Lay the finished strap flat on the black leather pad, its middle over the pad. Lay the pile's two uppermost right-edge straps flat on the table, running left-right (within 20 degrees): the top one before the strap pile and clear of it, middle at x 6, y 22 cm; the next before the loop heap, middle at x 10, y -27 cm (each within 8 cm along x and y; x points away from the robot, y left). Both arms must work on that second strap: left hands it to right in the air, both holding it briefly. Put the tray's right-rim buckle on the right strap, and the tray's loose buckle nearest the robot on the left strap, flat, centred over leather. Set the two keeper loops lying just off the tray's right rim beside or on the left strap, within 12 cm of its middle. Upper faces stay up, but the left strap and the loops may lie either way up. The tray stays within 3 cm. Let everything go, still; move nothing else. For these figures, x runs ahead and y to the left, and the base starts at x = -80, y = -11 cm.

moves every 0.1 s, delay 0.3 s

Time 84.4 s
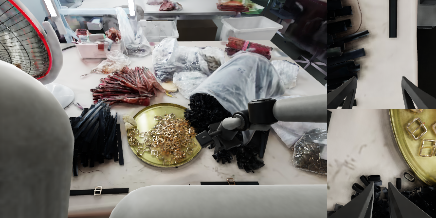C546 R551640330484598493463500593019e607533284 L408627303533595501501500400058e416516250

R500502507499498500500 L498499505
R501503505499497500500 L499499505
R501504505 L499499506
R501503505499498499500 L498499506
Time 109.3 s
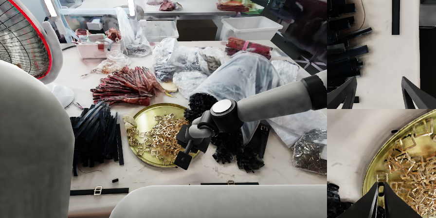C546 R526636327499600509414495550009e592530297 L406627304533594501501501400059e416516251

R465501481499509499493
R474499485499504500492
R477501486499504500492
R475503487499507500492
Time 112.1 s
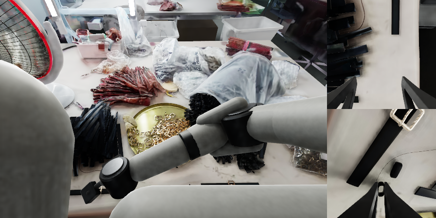C546 R469647306496599514441486579009e545567303 L406627304533594501501501400059e416516251

hold
hold
R502501499
R503489500
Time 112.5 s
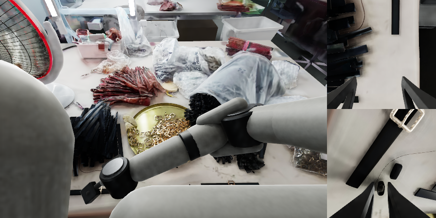C546 R468648306496599514440486579017e545567303 L406627304533594501501501400059e416516251

R504476501
R519466504497503499522
R534463509494506498522
R547466514492508496524
R549467514492508495513
R539471511494507496518
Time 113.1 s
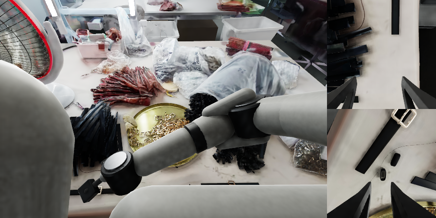C546 R471638305494599511440487579031e550562306 L406627304533594501501501400059e416516251

R532477508495506497512
R519488503497503498507
R508495502e504490501
R501498499
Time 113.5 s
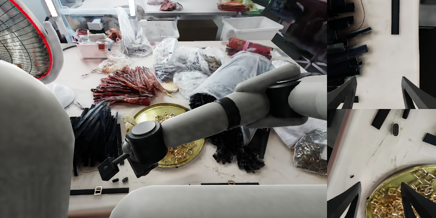C546 R487626309499600502447498585055e564552308 L406627304533594501501501400059e416516251

R499498501
R499498501
hold
hold
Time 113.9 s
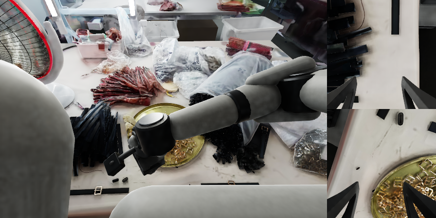C546 R491624309500600500449500586059e567548308 L406627304533594501501501400059e416516251

hold
hold
hold
hold
hold
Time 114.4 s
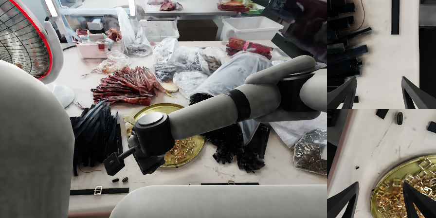C546 R491624309500600500449500586059e567548308 L406627304533594501501501400059e416516251

hold
hold
hold
hold
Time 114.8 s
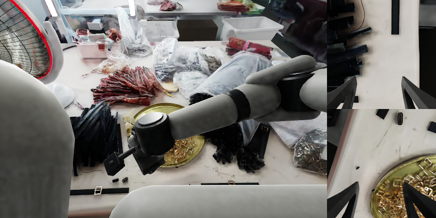C546 R491624309500600500449500586059e567548308 L406627304533594501501501400059e416516251

hold
hold
hold
hold
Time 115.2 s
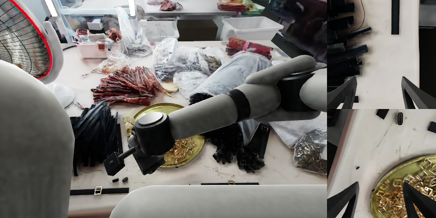C546 R491624309500600500449500586059e567548308 L406627304533594501501501400059e416516251

done
